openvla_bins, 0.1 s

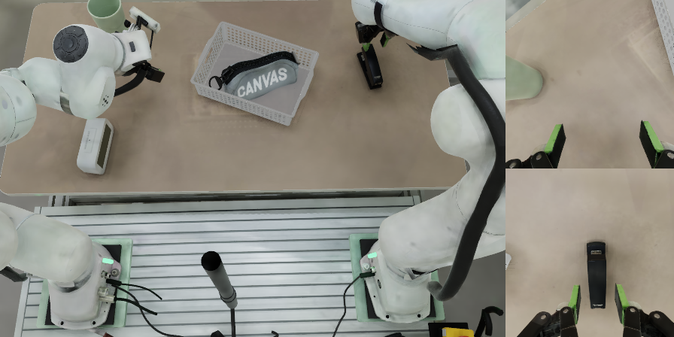R 323 -330 1182, -1 35 94, 97 -21 8, 42. L -280 -266 1154, 16 -11 98, 86 50 -8, 82. Camera 1085, 0 -35 -94

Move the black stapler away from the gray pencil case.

129 132 127 129 129 127 255 128 128 128 128 128 128 255
